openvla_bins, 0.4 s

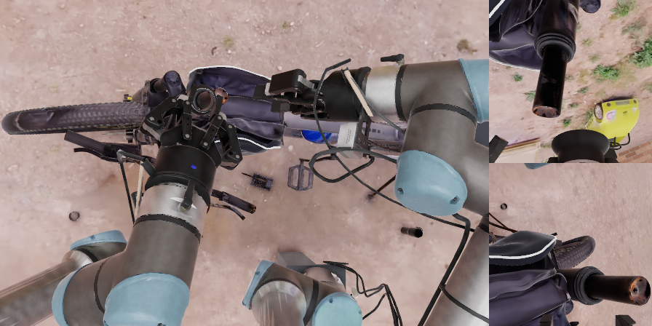R 40 -104 691, -80 -6 60, -56 -28 -78, 49. L -57 -89 601, 13 -77 62, -87 -39 -30, 35. Camera 1610, 5 -5 -100

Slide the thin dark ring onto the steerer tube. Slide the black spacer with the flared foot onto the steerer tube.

143 94 135 48 63 128 143 129 127 140 131 121 128 0
